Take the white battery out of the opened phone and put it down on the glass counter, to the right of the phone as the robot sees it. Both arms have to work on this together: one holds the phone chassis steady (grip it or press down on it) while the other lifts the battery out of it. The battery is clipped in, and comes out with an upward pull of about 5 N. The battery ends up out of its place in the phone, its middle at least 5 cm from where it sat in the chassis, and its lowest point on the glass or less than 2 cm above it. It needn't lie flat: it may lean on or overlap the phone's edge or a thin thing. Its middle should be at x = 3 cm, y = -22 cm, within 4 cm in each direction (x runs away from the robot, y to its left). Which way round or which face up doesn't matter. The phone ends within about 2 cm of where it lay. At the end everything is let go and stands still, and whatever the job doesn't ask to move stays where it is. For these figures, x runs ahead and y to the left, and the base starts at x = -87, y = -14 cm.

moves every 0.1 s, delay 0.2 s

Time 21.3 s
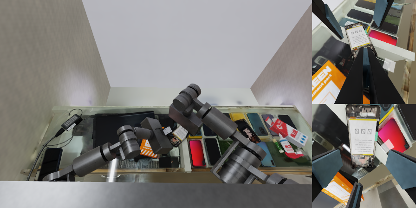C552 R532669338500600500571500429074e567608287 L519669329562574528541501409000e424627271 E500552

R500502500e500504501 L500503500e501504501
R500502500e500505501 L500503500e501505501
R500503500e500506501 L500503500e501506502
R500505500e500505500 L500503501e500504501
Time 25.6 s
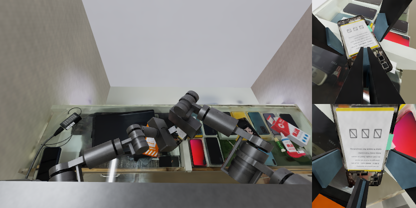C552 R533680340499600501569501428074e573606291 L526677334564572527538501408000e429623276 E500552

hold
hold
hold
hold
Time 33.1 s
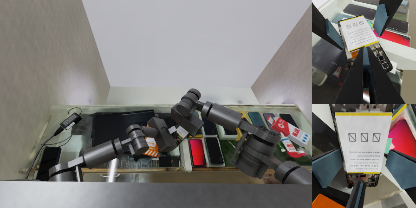C552 R535679341500600500569500428074e578602295 L526677335564572527538501408000e429623276 E500552

hold
R500500500500500500460
R500500500500500500460
R500501500500500500460
R501500500500500500460
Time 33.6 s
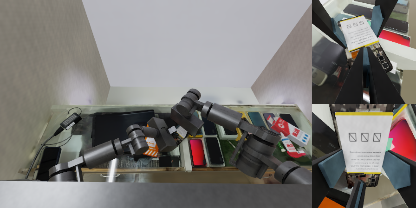C552 R535679341500600500569500428060e577602295 L526677335564572527538501408000e429623276 E500552

R500500500500500500460
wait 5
R500500500
R500498500
R500497500
R500496500
R501495501
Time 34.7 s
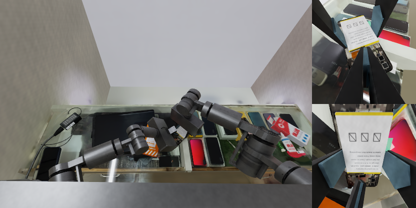C552 R535679341500600500570500428060e578601295 L526677335564572527538501408000e429623276 E500552

R501494502
R502492502
R503491503
R503491504
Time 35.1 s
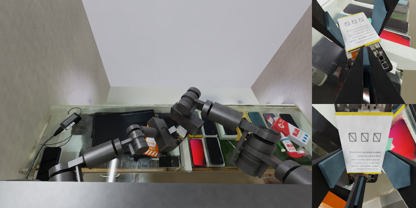C552 R534676341500600500570500429060e578601296 L526677335564572527538501408000e429623276 E500552

R503491504
R503494503
R502496502
R501498501
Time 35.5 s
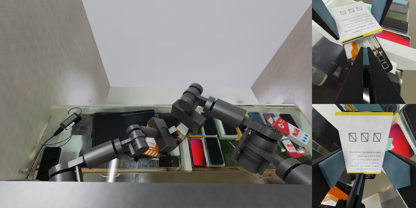C552 R536672342500600500570500429060e579600297 L526677335564572527538501408000e429623276 E500552

hold
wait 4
R503500498 L500499500
R507500495 L500498500
R515500490 L500493500
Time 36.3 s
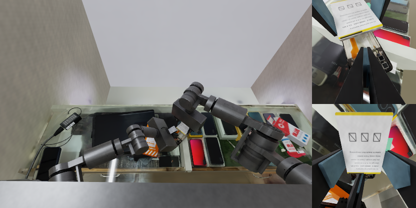C552 R536671343500600500570500429060e582600297 L526677335564572527538501408000e429623276 E500552

R522500485 L500489500
R528501481 L499484500
R532502479 L497480499
R533503478 L495480497
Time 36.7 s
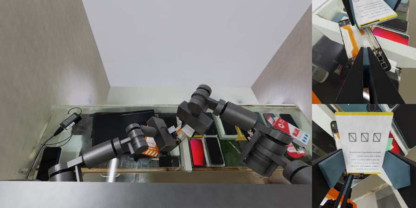C552 R545671336500600500570500429060e591605294 L525674334563573527538501408000e428623276 E500552

R533503478 L493481497
R533504478 L491482496
R533505478 L490482495
R533507478 L488484494
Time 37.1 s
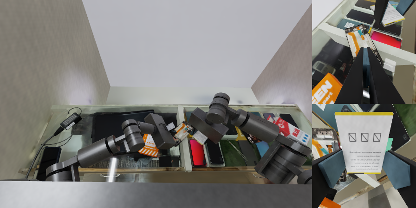C552 R558672327499600500570500429060e606611287 L522666333563573527538501408000e425624277 E500552

R532509479e528514474 L487485494
R527512482e522513475 L489488495
R522513484 L492490496
R515514489 L495494497
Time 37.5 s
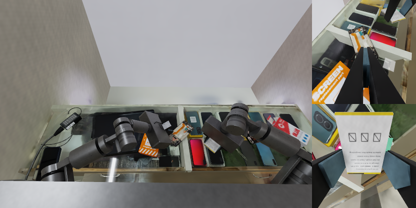C552 R571675318500600500570500428060e617615279 L516659331563573527538501408000e422625276 E500552

R509515493 L497496498
R504511497 L498499499
R501508499
R500505500
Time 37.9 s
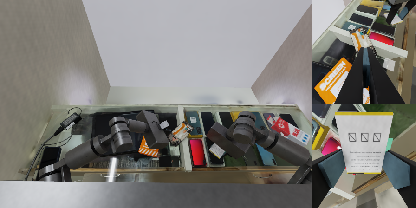C552 R575680315499600500570500428060e621618274 L515658330563573527538501408000e420626276 E500552

R500504499 Le504501496
R500502500 Le504501496
hold
hold
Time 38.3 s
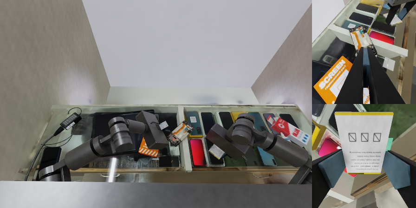C552 R575681315499600500570500428060e621618273 L514659329562574526538501408000e420626275 E500552

hold
R500501500500500500514
R500501500500500500512
R500500500500500500509
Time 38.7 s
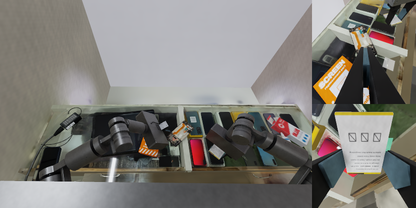C552 R575681315499600500570500428062e621618273 L514658329562574526538501408000e420626275 E500552

hold
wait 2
R500497500
R500493500
R501483500
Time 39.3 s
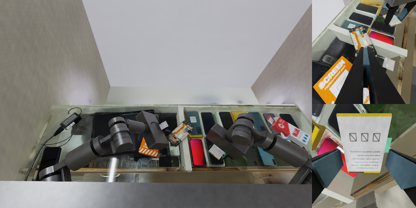C552 R575681315500600500570500428072e621618273 L514658329562574526538501408000e420626275 E500552

R500475500
R499469501
R500464501
R500467502
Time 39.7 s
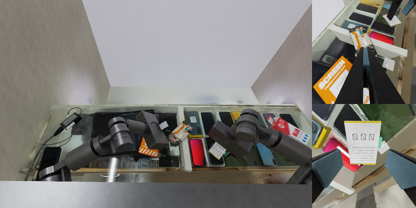C552 R576672315500600499570499428072e621616276 L514658329562574526538501408000e420626275 E500552

R499471502
R499480501
R499488501
R500495500e497503499
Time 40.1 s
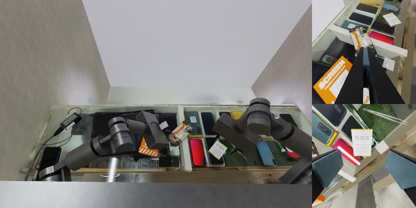C552 R576660315500600500570500428072e621613280 L514658329562574526538501408000e420626275 E500552

Re497504498
hold
hold
hold
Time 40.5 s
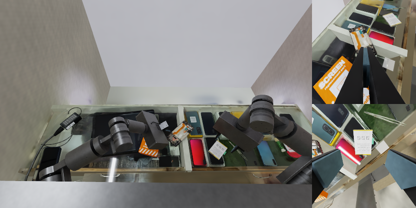C552 R576658315500600500569500428072e620613280 L514658329562574526538501408000e420626275 E500552

hold
hold
hold
hold
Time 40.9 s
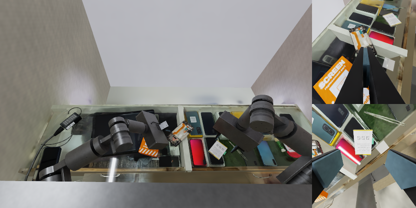C552 R576658315500600500569500428072e620613280 L514658329562574526538501408000e420626275 E500552

hold
hold
hold
hold
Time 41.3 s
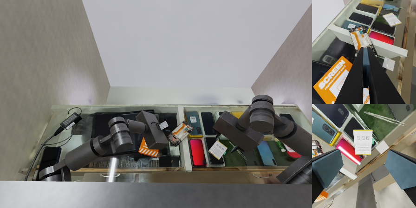C552 R576658315500600500569500428072e620613280 L514658329562574526538501408000e420626275 E500552

hold
hold
hold
hold
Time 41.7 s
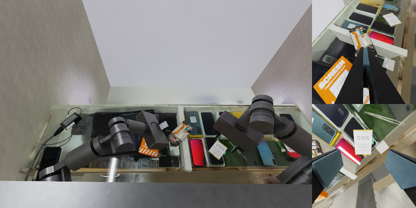C552 R576658315500600500569500428072e620613280 L514658329562574526538501408000e420626275 E500552

done
